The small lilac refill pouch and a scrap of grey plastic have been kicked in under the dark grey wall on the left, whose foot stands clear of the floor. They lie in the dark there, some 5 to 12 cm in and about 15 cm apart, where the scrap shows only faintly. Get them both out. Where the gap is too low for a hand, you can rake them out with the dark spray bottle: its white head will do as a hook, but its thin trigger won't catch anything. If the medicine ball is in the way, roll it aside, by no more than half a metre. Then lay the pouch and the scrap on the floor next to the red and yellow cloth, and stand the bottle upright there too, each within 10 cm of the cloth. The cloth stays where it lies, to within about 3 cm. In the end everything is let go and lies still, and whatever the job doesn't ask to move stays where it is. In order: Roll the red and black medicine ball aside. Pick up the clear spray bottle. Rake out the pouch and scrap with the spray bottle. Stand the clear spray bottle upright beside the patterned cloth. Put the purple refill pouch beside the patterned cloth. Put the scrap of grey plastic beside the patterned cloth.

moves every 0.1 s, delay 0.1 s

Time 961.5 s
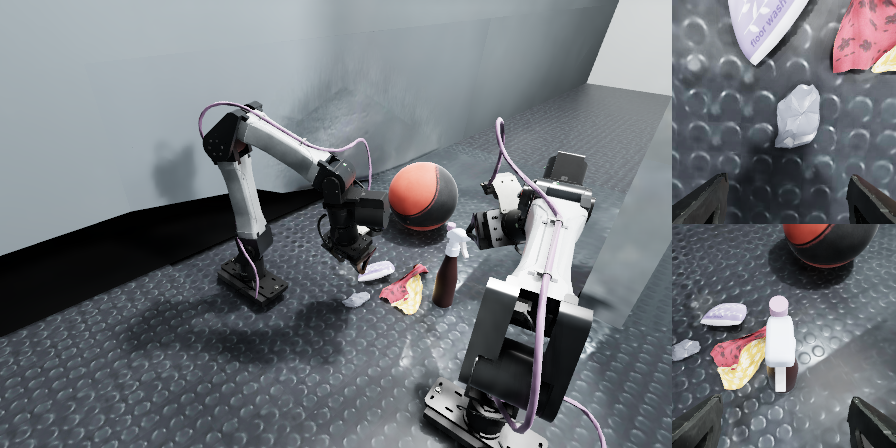C533 R578606410479561576596501526063 L513646432517597516572499431060

hold
hold
hold
hold
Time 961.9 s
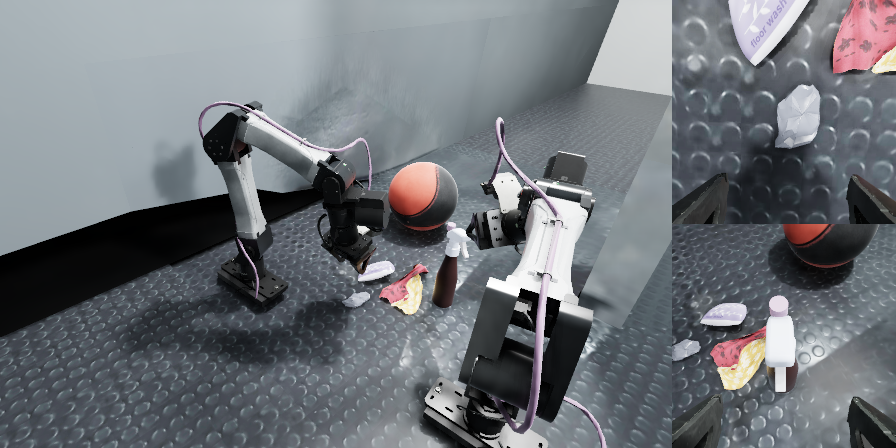C533 R578606410479561576596501526063 L513646432517597516572499431060

hold
hold
hold
hold
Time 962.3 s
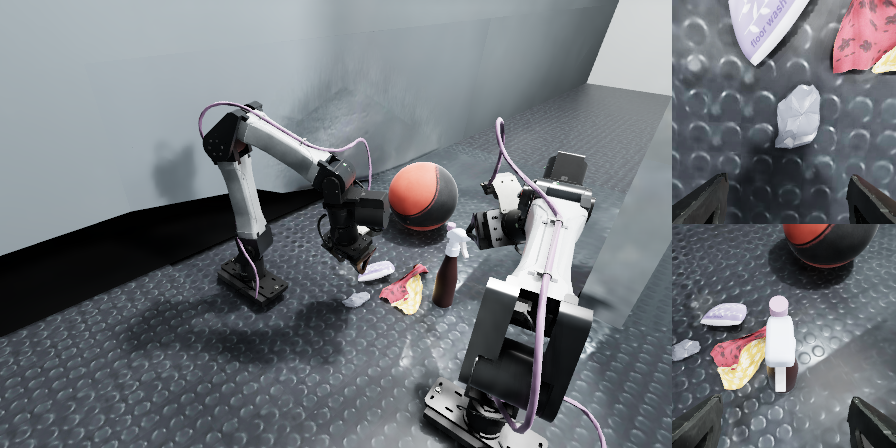C533 R578606410479561576596501526063 L513646432517597516572499431060

hold
hold
hold
hold
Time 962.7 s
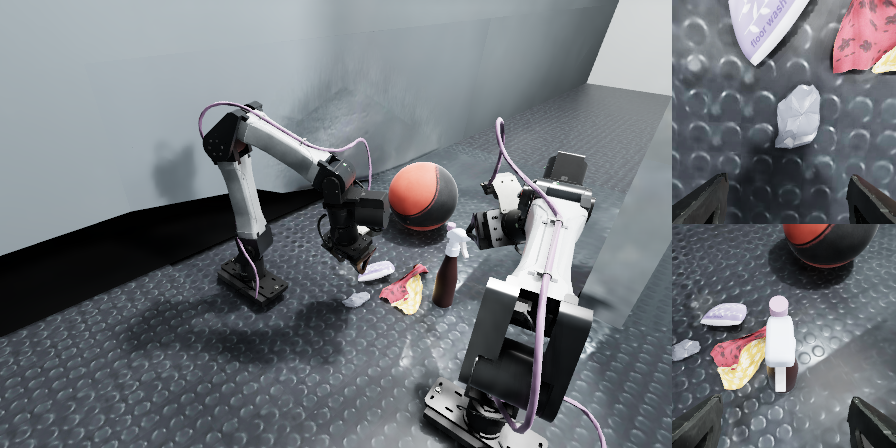C533 R578606410479561576596501526063 L513646432517597516572499431060

done
